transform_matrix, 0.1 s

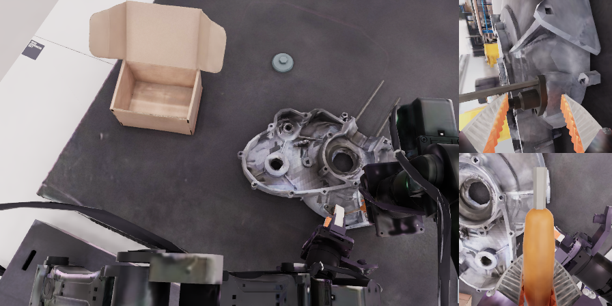R 316 -170 189, 5 3 -100, -89 -46 -6, 18. L 311 -151 55, 92 -5 -40, -40 2 -92, 45. Camera 134 3 750, 31 12 -94, 37 -93 0
right matrix: 0.456 -0.888 0.050 0.316 -0.890 -0.456 0.026 -0.170 0.000 -0.056 -0.998 0.189; gripper: 0.018
left matrix: -0.050 -0.396 0.917 0.311 -0.999 0.018 -0.047 -0.151 0.002 -0.918 -0.396 0.055; gripper: 0.045

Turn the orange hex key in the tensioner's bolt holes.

right matrix: 0.416 -0.905 0.093 0.311 -0.909 -0.415 0.035 -0.173 0.007 -0.099 -0.995 0.201; gripper: 0.000
left matrix: -0.060 -0.408 0.911 0.310 -0.998 0.034 -0.050 -0.150 -0.010 -0.912 -0.409 0.053; gripper: 0.044
